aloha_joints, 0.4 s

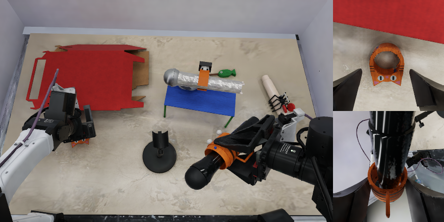R joints 13 46 68 -58 -37 81, 160 -127 338, 48 74 -47, -46 -24 -85, 60. L joints -8 83 47 -29 -9 -18, 293 283 47, 44 10 -89, 21 -98 0, 85. Camera 13 10 862, 41 -3 -91, 0 -100 3
[-0.136, 1.442, 0.815, -0.511, -0.163, -0.317, 0.99, 0.227, 0.799, 1.179, -1.005, -0.649, 1.419, 0.70]

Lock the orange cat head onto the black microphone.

[-0.122, 1.505, 0.781, -0.407, -0.148, -0.298, 1.00, 0.227, 0.799, 1.179, -1.005, -0.649, 1.419, 0.47]
